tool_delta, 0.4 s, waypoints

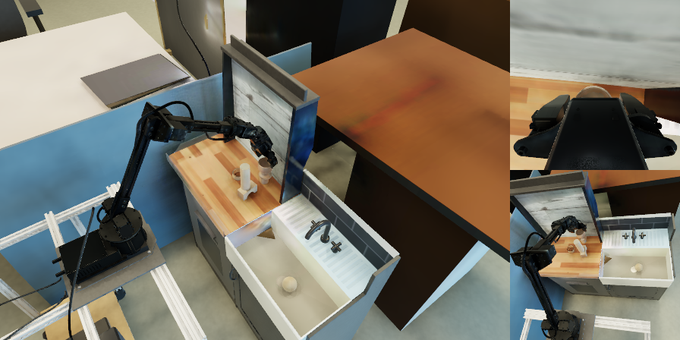R 39 765 767, 33 91 26, 64 -1 -77, 56. Camera 963, 0 73 68, 100 0 0

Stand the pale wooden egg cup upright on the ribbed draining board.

R486496522500499499501
